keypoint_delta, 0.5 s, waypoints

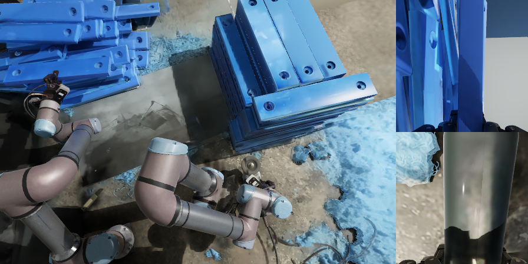R 275 1199 90, -11 92 37, -96 0 -27, 66. L -673 1014 587, -10 21 97, -3 -98 21, 27. Camera 1265, 0 96 29, 100 0 0

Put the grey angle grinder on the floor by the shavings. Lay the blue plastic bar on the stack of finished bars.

R503513497473499487550500520 L479534514506509497504458511
